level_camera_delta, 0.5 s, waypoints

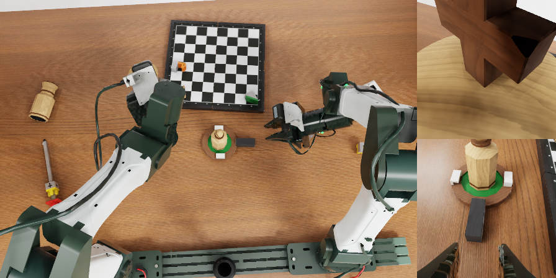R 144 833 307, -86 52 -3, -4 0 100, 31. L -147 719 379, -27 47 84, 93 -9 35, 53. Camera 895, -1 94 33, 100 1 0

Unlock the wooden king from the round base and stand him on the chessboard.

R500500500500500500501 L390554509499471507459
